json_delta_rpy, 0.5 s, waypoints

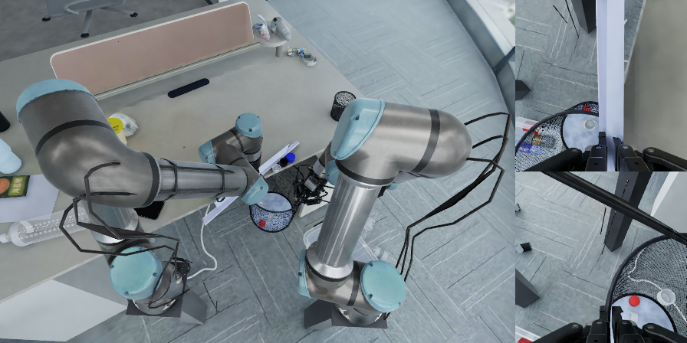R 346 -145 672, -34 38 -86, 61 78 11, 8. L 381 47 779, -1 0 -100, 69 72 -1, 9. Camera -154 11 1708, 53 1 -85, 5 -100 2

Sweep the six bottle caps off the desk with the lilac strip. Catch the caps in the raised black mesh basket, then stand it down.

{"right": {"position": {"x": 29.7, "y": -49.4, "z": -0.3}, "rotation": {"roll": -0.1, "pitch": 0.0, "yaw": 0.0}, "grip": 0.00}, "left": {"position": {"x": -24.0, "y": -25.3, "z": 1.2}, "rotation": {"roll": -0.2, "pitch": -0.2, "yaw": 0.0}, "grip": 0.00}}
